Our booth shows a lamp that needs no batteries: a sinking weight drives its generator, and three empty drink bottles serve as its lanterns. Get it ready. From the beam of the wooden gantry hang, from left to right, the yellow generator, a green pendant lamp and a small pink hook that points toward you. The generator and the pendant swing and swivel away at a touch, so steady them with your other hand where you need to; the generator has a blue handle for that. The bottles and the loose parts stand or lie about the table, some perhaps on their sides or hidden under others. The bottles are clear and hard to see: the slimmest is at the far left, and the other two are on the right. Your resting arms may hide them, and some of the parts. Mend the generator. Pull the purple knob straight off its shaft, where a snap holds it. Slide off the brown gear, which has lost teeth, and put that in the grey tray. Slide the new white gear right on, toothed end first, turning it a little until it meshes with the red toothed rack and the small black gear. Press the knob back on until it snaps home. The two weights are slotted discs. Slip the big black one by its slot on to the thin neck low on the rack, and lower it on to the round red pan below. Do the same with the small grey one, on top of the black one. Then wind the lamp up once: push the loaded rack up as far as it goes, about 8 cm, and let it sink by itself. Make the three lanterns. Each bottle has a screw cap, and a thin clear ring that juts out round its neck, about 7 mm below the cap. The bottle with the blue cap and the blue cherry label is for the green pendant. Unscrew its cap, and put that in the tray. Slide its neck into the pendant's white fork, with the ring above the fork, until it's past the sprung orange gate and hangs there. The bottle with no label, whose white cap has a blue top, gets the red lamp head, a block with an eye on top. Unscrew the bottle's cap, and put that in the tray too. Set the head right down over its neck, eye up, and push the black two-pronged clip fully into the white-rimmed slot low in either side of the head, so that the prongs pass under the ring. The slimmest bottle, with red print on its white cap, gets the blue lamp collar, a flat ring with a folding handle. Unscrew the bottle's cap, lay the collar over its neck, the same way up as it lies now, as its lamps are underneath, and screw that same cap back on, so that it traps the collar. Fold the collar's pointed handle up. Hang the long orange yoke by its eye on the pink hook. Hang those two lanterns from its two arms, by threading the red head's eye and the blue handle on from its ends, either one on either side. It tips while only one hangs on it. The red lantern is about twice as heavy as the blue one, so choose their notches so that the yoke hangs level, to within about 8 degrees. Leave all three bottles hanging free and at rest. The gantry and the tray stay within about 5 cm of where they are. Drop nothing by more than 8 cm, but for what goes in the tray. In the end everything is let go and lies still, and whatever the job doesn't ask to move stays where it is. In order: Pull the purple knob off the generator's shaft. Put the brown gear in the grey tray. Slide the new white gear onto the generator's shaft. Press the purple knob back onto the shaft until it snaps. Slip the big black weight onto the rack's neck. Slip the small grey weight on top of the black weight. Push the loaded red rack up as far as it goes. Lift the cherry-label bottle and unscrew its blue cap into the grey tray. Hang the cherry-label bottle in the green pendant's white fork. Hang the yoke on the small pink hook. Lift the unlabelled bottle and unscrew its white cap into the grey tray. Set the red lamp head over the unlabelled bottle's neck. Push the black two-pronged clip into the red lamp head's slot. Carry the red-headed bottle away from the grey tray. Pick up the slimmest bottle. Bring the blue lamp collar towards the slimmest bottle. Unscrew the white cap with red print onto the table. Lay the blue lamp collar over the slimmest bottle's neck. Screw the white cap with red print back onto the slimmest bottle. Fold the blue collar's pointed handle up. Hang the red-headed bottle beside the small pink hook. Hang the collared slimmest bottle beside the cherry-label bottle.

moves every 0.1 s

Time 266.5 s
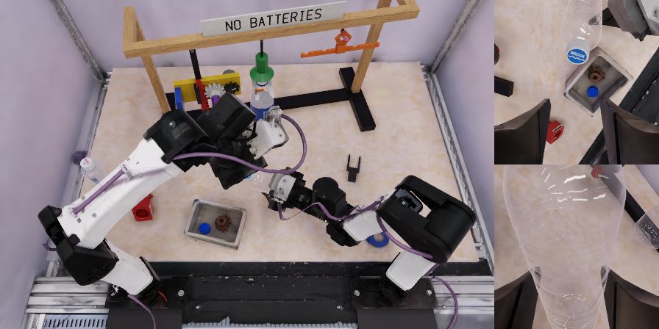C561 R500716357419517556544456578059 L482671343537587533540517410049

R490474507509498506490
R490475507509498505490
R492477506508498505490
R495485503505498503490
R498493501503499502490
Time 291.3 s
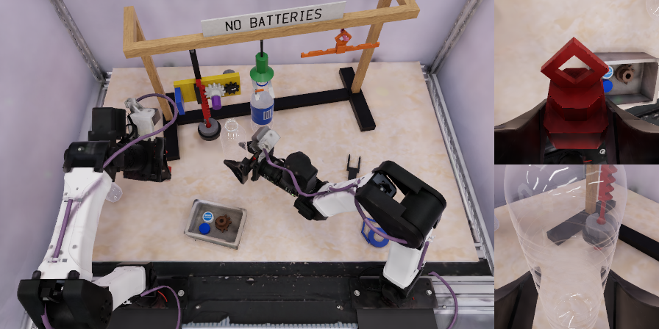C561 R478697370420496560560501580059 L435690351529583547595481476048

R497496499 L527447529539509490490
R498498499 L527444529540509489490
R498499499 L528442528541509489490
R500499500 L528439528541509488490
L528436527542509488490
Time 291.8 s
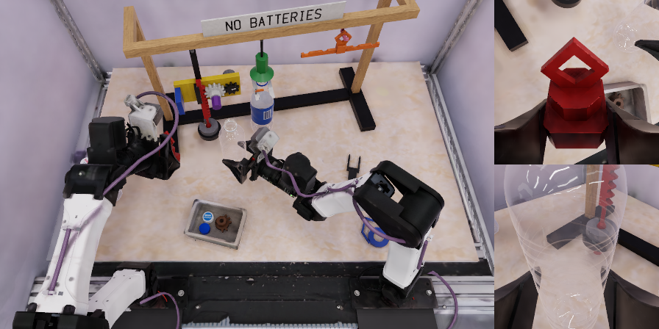C561 R477696370420493560560499580059 L442681356540561568591483461048

L528432526543509488490
L528430525543509488490
L523436519536507490490
L521435517536507490490
L519436515535506491490
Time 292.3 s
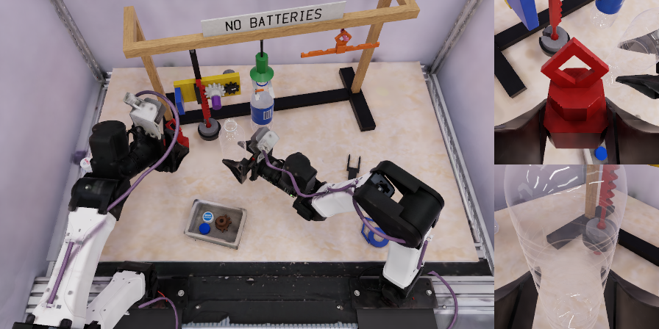C561 R477696370420493560560499580059 L448674362549539578587487452048

L518438512534506491490
L515441509530506492490
L513441507529505492490
L512443505527505493490
L512445504527505493490
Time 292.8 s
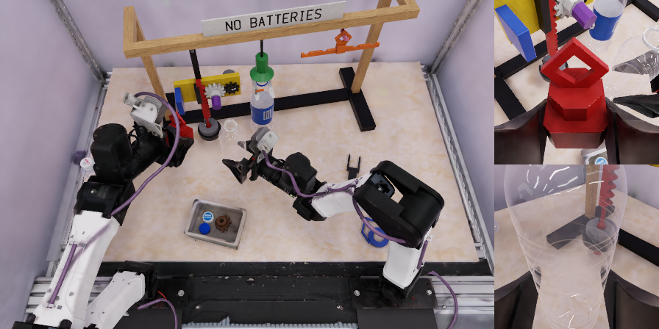C561 R477696370420493560560499580059 L451669365552527581585491448048

L513446503526505493490
L512446502526505493490
L512446501526505493490
L510447500525505493490
L509450498523504494490
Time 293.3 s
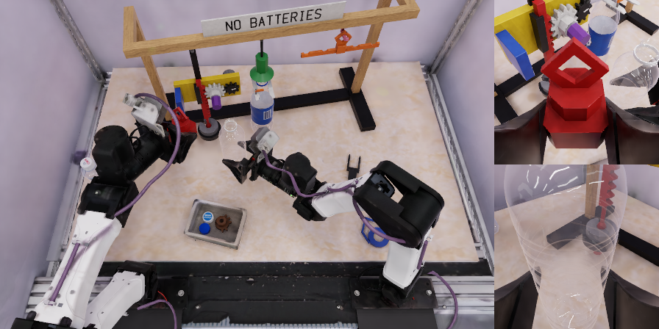C561 R477696370420493560560499580059 L454666367555517582583494445048

L508452497520504494490
L507454496519503495490
L506455496518503495490
L505457496518503495490
L504457496517502495490
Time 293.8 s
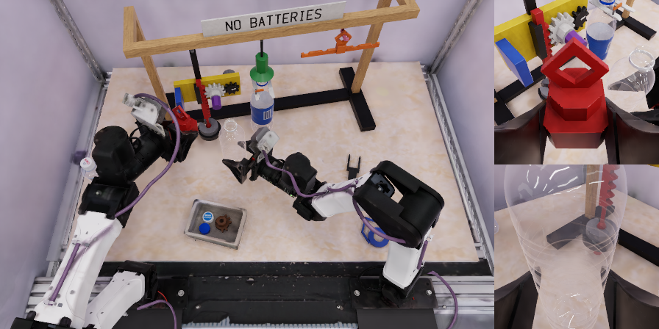C561 R477696370420493560560499580059 L454665367556514582583495444048

L504459496517502495490
L503466498514502496490
L503474500511501498490
L501484503507501499490
L500490503504500499490
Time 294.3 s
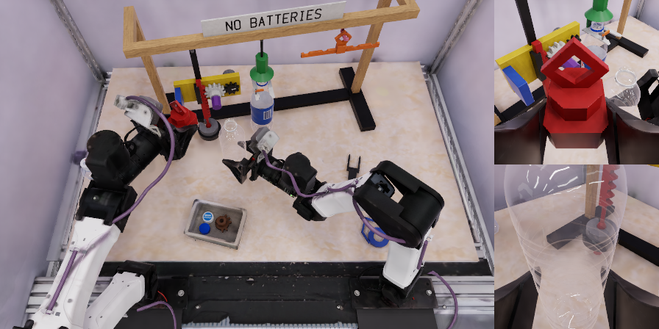C561 R477696370420493560560499580059 L456656366558502581581499442048

L499493503
L499497503
L498499502
L498501502
L498500501
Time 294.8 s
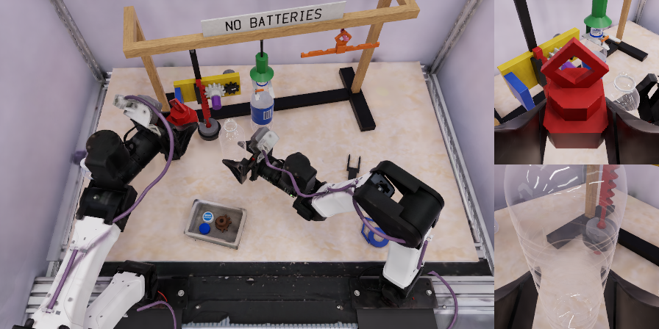C561 R477696370420494560560499580059 L456654366559499581581500441048

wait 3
L510499502
L521499504
L530499506
L532499508
L528495510501495500490
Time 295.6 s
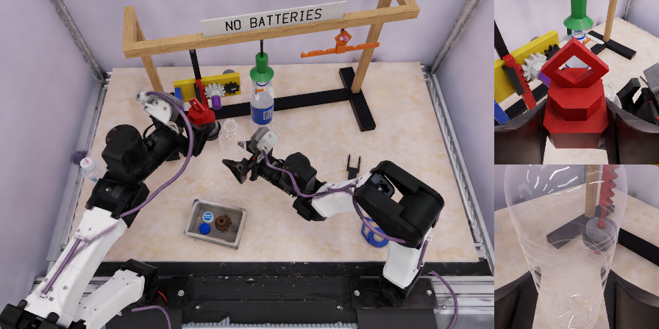C561 R477696370420494560560499580059 L467656367563503578578498437048

L525492512503494499490
L524489512504494499490
L521488511504494499490
L516488510504494499490
L512490508505495498490
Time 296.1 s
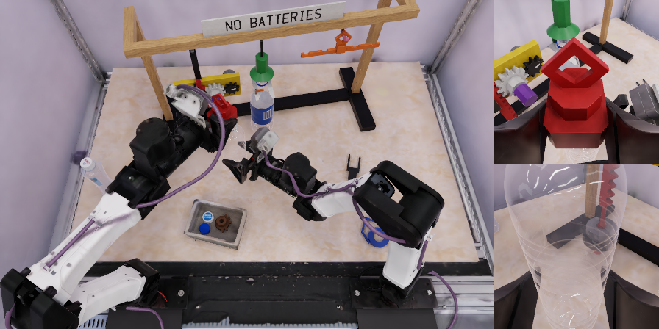C561 R477696370420494560560499580059 L478656369561504579579498439048

L508493507505496498490
L507496506504496499490
L506497504504497499490
L503500502503498499490
L501501502503498499490
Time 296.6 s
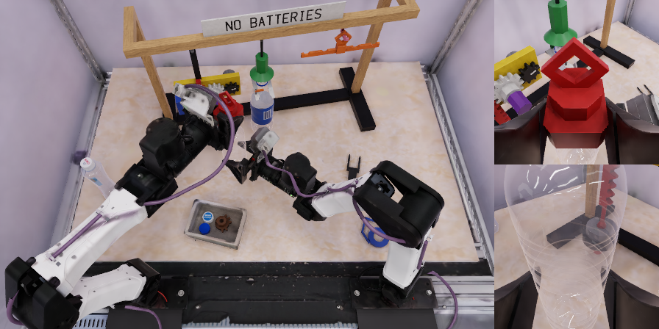C561 R477696370420494560560499580059 L481655370560502580580499440048

L499504501503498499490
L499510501
L499512500
L499512500
L499508500
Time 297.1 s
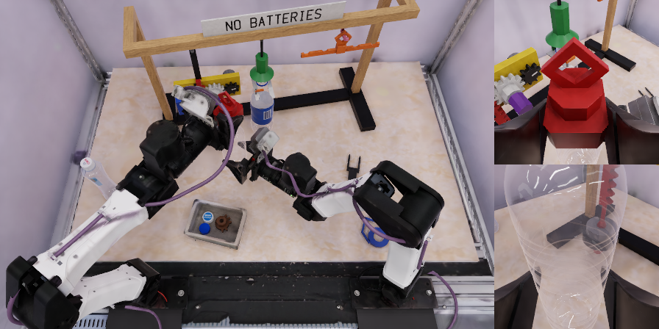C561 R477697370420494560560499580059 L481656371559500581581499441048

L499506500
L499507500
L499508500
L500508500
L500505499
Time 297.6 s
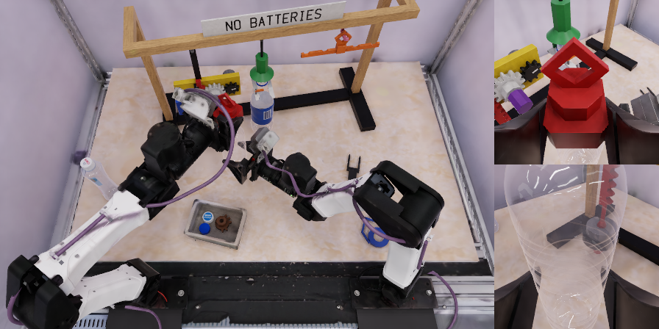C561 R477697370420494560560499580059 L480657371559500581581499441048

hold
hold
L499498500
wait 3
L500502499
L500505498
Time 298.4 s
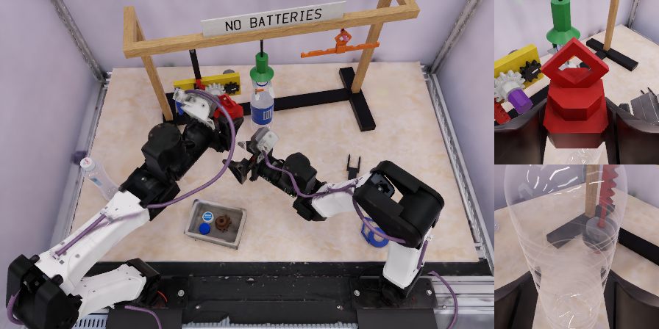C561 R477697370420494560560499580059 L480658371558500581581499442048

L500508498
L500508498
L499505499
L499503499
L500503499
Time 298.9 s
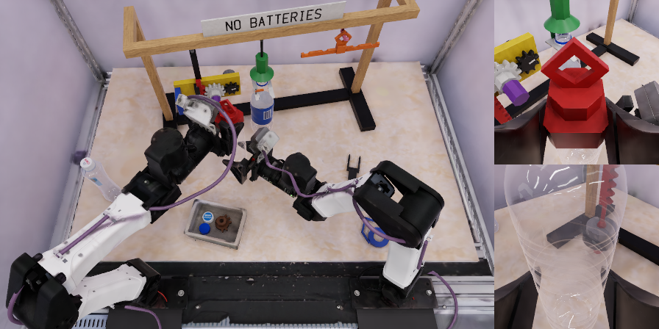C561 R477697370420494560560499580059 L480662371558501581581499442048

L500502499
L500504500
L500504500
L500504500
L500506500
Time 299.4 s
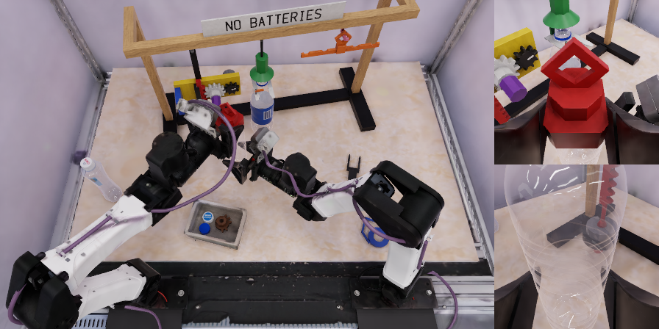C561 R477697370420494560560499580059 L480664371559500581581499441048

L500507500
L500507500
L500508500
L500509501
L500509501
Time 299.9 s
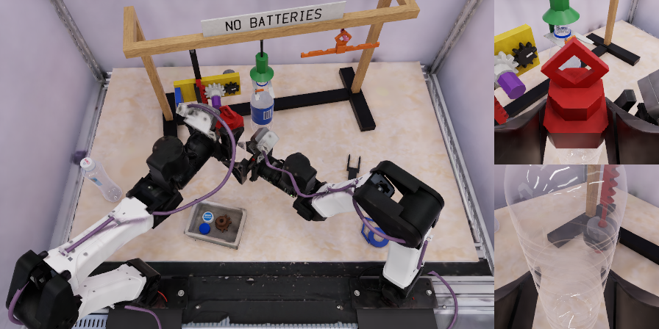C561 R477697370420494560560499580059 L480666370559498581581499441048

L500509501
L500508501
L500508501
L500508501
L500508501
L500508501
L500508501
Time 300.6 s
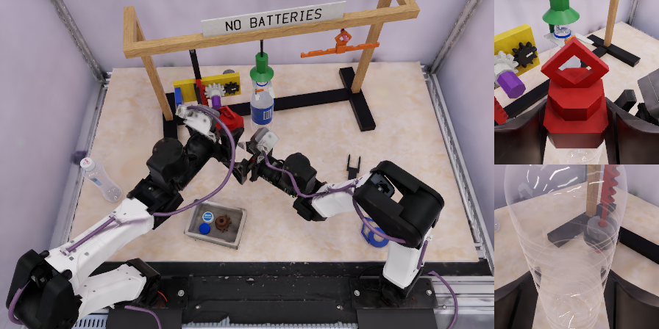C561 R477697370420494560560499580059 L480666370559497581581499441048

L500507501
R500498500 L500506501
R499497500 L500505500
R499497500 L500505500
R499496500 L500504500
R500496500 L500504500
R499496500 L500503500
R499496500 L500503500
R500496500 L500503500
R500496500 L500503500
R500497500 L500503500
R499496500 L500503500
R500497500 L500503500
R500497500 L500503500
R500497500 L500503500
R500497500 L500503500
R500497500 L500500500500500500490
R500497500
R499497500
R499497500
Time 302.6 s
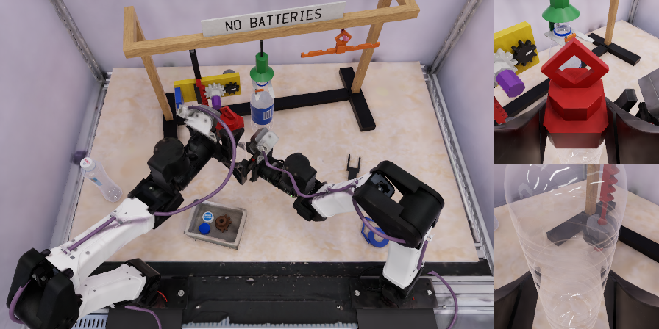C561 R478698370420495560560499580059 L480667371558498581581499442048

R500497500 L500500500500500500516
R500497500 L500500500500500500516
R500497500 L500500500500500500515
L500496499
R500502500 L500492499503500498500
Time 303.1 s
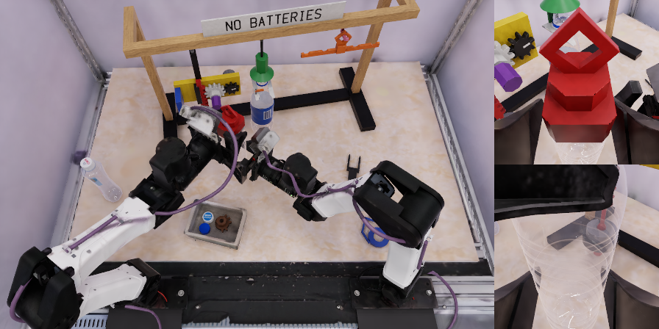C561 R477696370420493560560499580059 L481670371558501581581499442063

R500503500 L500491499503500498500
R500503500 L499491500503500498500
R500503500 L499490500503500498500
R500503500 L500490500503500498500
R500503500 L500491499503500498500
R500503500 L500492499
R500502500 L499494500
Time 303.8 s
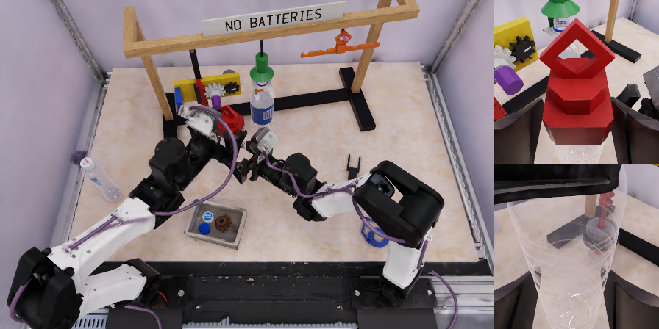C561 R478696370420493560560499580059 L481669371558499581581499442063

L499496500
hold
hold
hold
R500498500
R500498500
hold
R500498500
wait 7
L492501487
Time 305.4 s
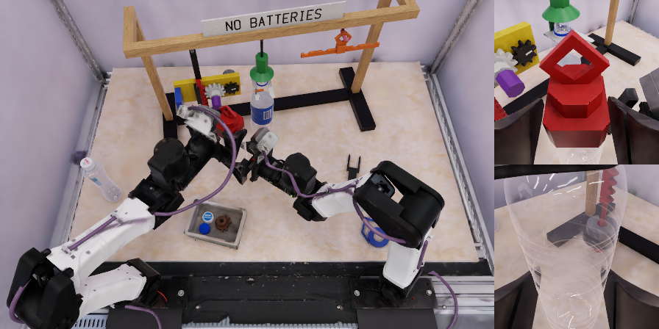C561 R478697370420495560560499580059 L480667370558498581581500442063

L483502475
L482503475
L479508476498505502500
L479518480495510505500
R497503499500492500490 L481532487492517509500
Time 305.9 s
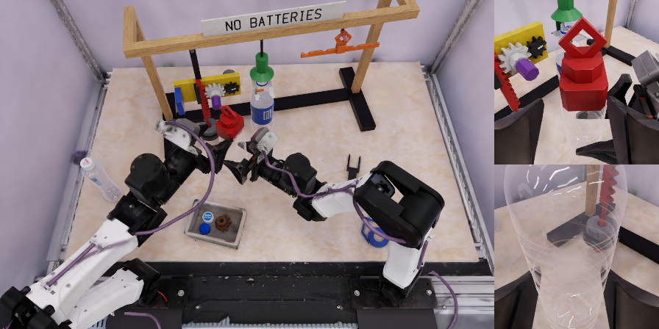C561 R478697370420495560560499580059 L473664363559493580581500441063

R495507497501484500490 L487535490491523510500
R492510495501476500490 L496535492491529510500
R491514495501473500490 L501537492491533510500
R487520492499470499490 L503534490491535509500
R486524487499468498490 L502528489493536507500
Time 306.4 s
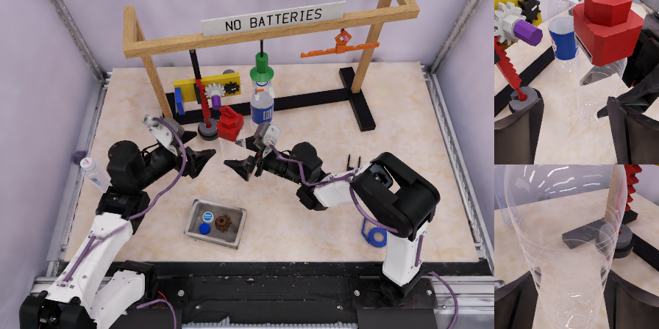C561 R476698370409492540540498592059 L463677364576508564564502423063

R486524485498466498490 L501520488495536506500
R488523486499467498490 L499514488496535505500
R490523486498467497490 L498514488496534505500
R492525485498467497490 L496517488495534505500
R493529485497467496490 L499515486495526502500
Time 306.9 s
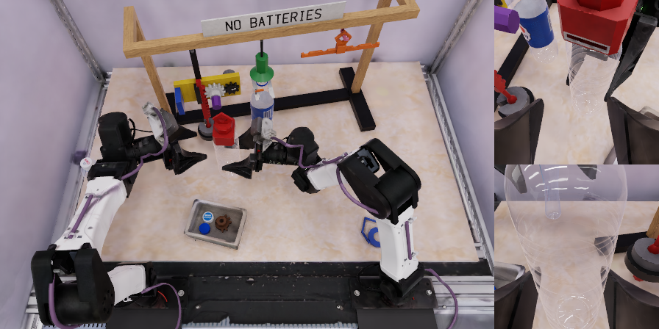C561 R472700368401490504505495600059 L459682367592518536535505407063

R494534485496468495490 L502512483494518499500
R497538487495476495490 L505509478494511497500
R500537489494484495490 L505502483495508496500
R503534492494491495490 L504499488495506496500
R502530496494495496490 L503498490495505496500
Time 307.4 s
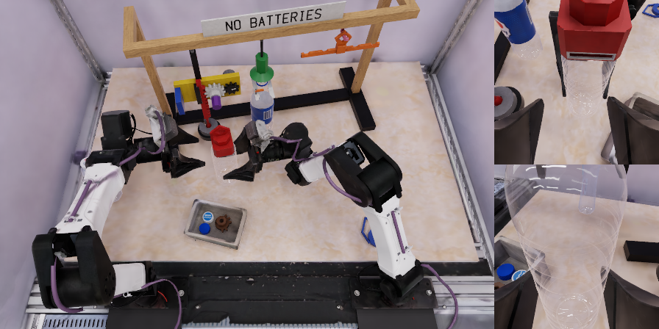C561 R470706364402492480481493598059 L460685363595520525525503403063

R502528500494497496490 L502497493496503497500
R501529502494499496490 L501498497497502498500
R501531503493499495490 L500500499498501498500
R501528503493500495490
R501526504493500495490
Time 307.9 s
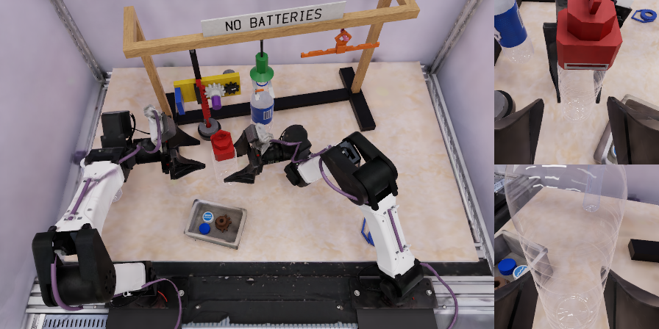C561 R470709363403491478478492597059 L460684361596518522522500403063

R502523504493500496490
R502523504493500496490
R502523504493501495490
R501523503492501495490
R501520503493501495490
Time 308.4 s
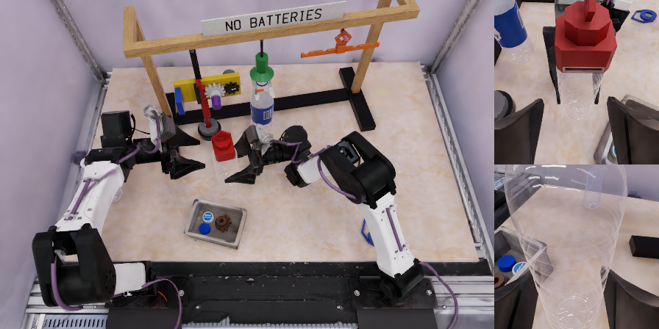C561 R471711364403492477478494597059 L460684362596518522522500403063

R500516502494501496490
R500509501496501497490
R500502501
hold
R500497501
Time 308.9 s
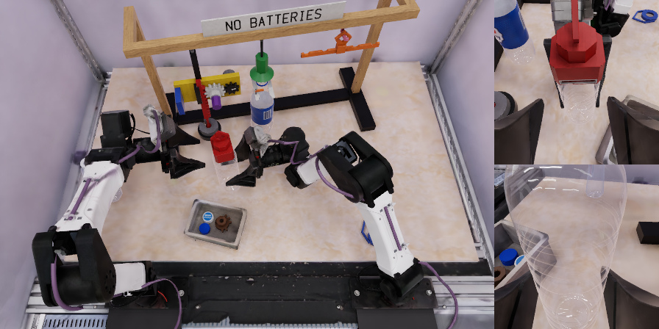C561 R471715364403495478478501598059 L460684362596517522522501403063

R500496501
R500496501
R500496501
R500496501
R500496501
R500497500
R500497500
R500497500
R500497500
R500497500
R500497500
R500497500
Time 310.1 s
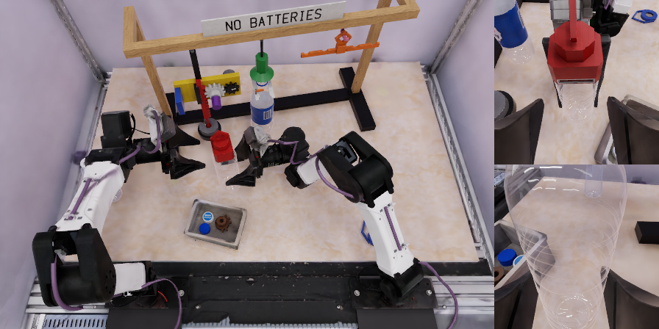C561 R471715364402495479479500598059 L460684362596518522522500403063

R500497500
R500497500
R500500500
R500503500
R500503500
R500507500
R500511500
R500511500
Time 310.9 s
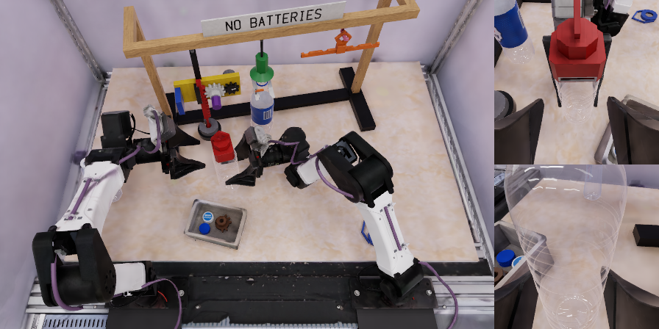C561 R471715364402494479479498598059 L460684362596518522522500403063

R500515500
R500519500
R500520500
R500523499497499499490
R500526500497499498490
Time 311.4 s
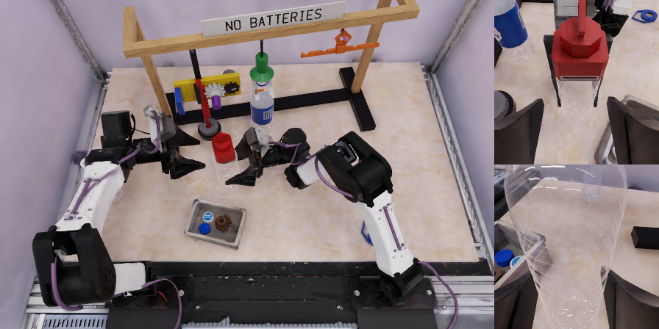C561 R471715364403493479479496598059 L460684362596518522522500403063

R500525499497499498490
R500521499496499498490
R500517499497499498490
R500516499497499498490
R500517499496499498490
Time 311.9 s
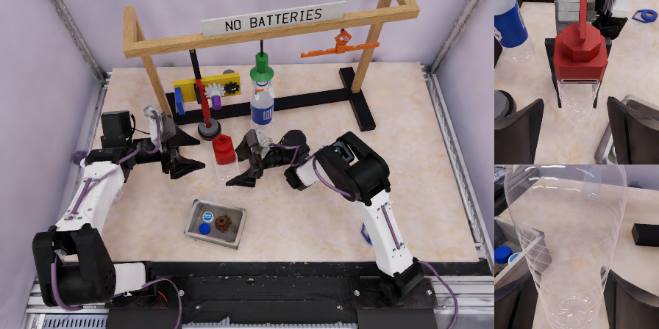C561 R471717365403493479479496598059 L460684362596518522523500403063

R500517499496499498490
R500516499496499498490
R500511498497499498490
R501512497496499497490
R501511497496499497490
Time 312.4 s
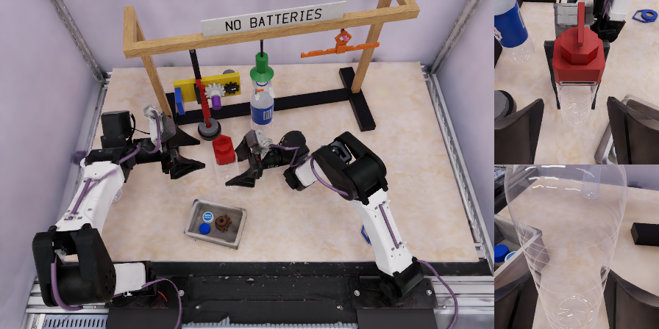C561 R471718365403492479479495598059 L460684362596518522523500403063

R501511497496499497490
R500500500500500500490
hold
R500499500
hold
R500499500500500500530
R500499500500500500530
R500499500500500500528
R500497500
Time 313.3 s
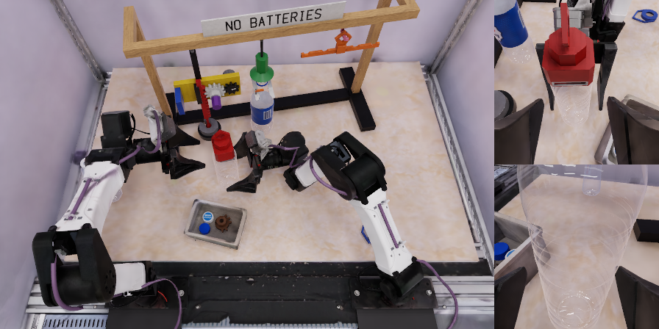C561 R471719365403493479479497598087 L460684362596518522523500403063

R500494500
R500494500
R500494500
R500494500
R500494500
